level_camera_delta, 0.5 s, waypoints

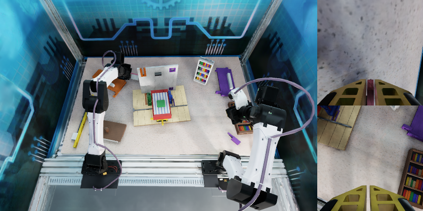R 300 689 349, -23 82 53, 91 -1 41, 0. L -211 903 747, 20 81 55, 22 -59 78, 6. Camera 942, -2 88 48, 100 2 0

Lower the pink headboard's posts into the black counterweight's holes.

R500500500 L571302474524534485494
